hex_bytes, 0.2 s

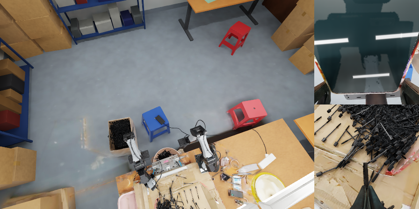R -12 1432 -68, 61 52 -59, -70 1 -72, 3. L 405 1546 181, -7 97 23, -97 -1 -25, 78. Camera 1726, 0 90 43, 100 0 0

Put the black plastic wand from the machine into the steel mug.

78B8847BD7FC80F81CFFF8D98797F17D17FA7EFA01
